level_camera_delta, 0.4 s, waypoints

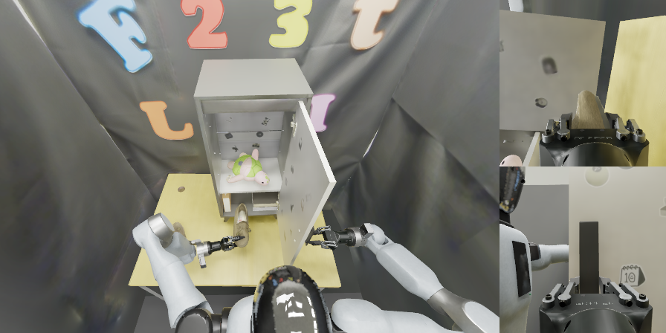R 226 768 320, -98 -17 -8, -8 0 100, 30. L -34 1079 436, 96 9 26, -6 99 -11, 54. Camera 1266, 0 74 67, 100 0 0

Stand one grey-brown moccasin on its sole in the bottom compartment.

R502500505500502500470 L498509574498505502459
